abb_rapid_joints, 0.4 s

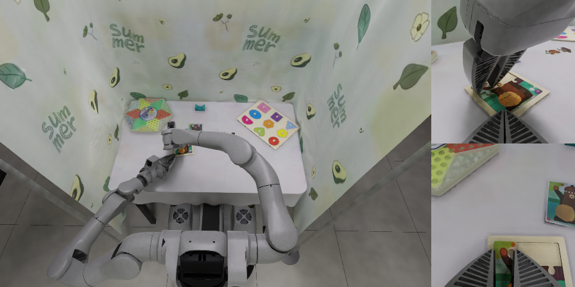R joints 19 10 -113 -67 163 -15 -59, 599 191 24, 50 8 -86, 18 -98 1, 22. L joints 123 61 -21 -133 -59 25 -2, 518 203 19, 78 -46 -42, -51 -86 0, 0. Camera -153 -44 1177, 55 2 -84, 2 -100 -1
T_ROB_R: MoveAbsJ [18.6,9.7,-113.4,-66.9,163.4,-15.4,-59.4], vmax, fine, tool0;
T_ROB_R: g_MoveTo 21.6;
T_ROB_L: MoveAbsJ [123.3,61.3,-20.9,-133.2,-58.7,24.9,-2.1], vmax, fine, tool0;
T_ROB_L: g_MoveTo 0.0;

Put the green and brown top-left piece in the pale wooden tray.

T_ROB_R: MoveAbsJ [18.8,9.2,-113.3,-67.3,163.1,-15.9,-59.0], vmax, fine, tool0;
T_ROB_R: g_MoveTo 36.6;
